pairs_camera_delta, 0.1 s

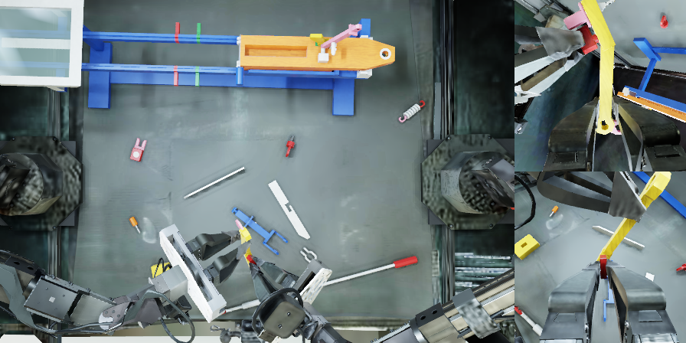R -2 158 640, -65 -51 56, 60 -80 -4, 5. L -24 111 602, 79 -36 50, -60 -66 46, 11. Camera 839, 0 -2 -100

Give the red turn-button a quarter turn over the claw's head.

R: position x=+0 y=+0 z=+0 rotation rx=-4.6 ry=-4.3 rz=+8.1 grip=-3 | L: position x=+0 y=+0 z=+0 rotation rx=+0.1 ry=+0.0 rz=+0.0 grip=-11
